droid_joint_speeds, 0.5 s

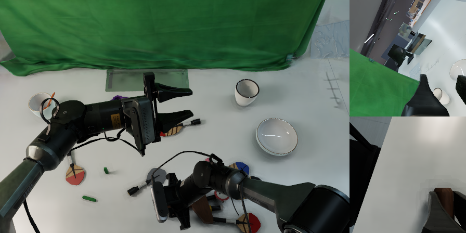R joints 43 109 -56 42 31 -97, 196 27 21, -14 47 -87, 97 26 -1, 22. L joints -21 92 -71 85 -57 -16, 333 -18 337, 25 -97 -9, -54 -7 -84, 41. Camera 12 15 824, 51 -2 -86, -1 -100 2

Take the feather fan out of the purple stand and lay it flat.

[0.00, 0.01, -0.01, -0.01, 0.01, 0.00, 0.58, 0.05, -0.01, 0.07, 0.05, 0.00, -0.04, 0.58]
